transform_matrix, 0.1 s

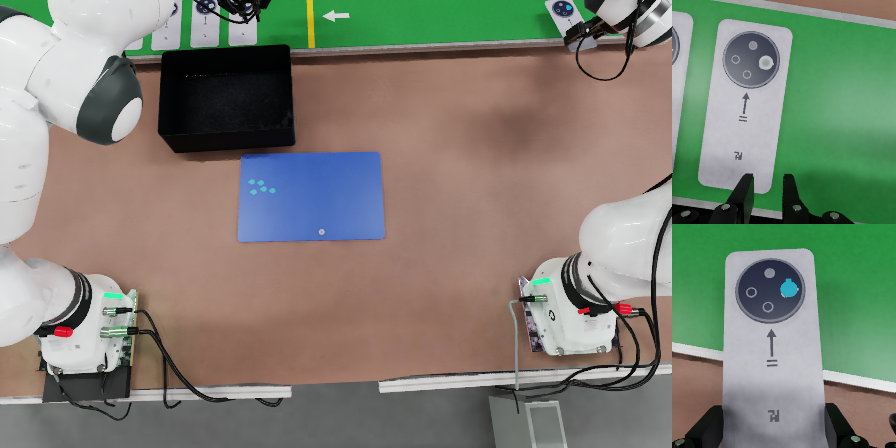R 610 -652 98, 33 8 -94, 22 -98 0, 74. L 686 170 121, 14 -1 -99, 16 -99 3, 24. Camera -158 -8 1029, 31 -1 -95, -4 -100 0
right matrix: 0.920 0.219 0.325 0.610 0.205 -0.976 0.076 -0.652 0.334 -0.004 -0.943 0.098; gripper: 0.074
left matrix: 0.977 0.160 0.143 0.686 0.162 -0.987 -0.005 0.170 0.141 0.028 -0.990 0.121; gripper: 0.024

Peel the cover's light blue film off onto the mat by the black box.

right matrix: 0.899 0.292 0.326 0.575 0.273 -0.957 0.103 -0.617 0.341 -0.004 -0.940 0.105; gripper: 0.060
left matrix: 0.957 0.268 0.108 0.648 0.265 -0.963 0.035 0.176 0.114 -0.005 -0.994 0.132; gripper: 0.023
